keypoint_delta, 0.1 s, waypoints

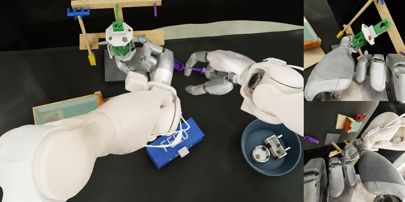R 91 809 324, -67 73 -13, 1 -16 -99, 31, tips -46 -77 199, -43 -116 199, -22 -78 97, -3 -80 91, 16 -86 80. L -59 833 426, -71 8 70, 70 5 71, 67, tips -54 59 199, -51 139 199, -25 79 98, -3 80 93, 15 86 83. Camera 1055, 0 95 32, 100 0 0

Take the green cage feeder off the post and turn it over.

R501500500500501504500500495t501499500i500501500 L478501522493501493507503507t502504500i501497500
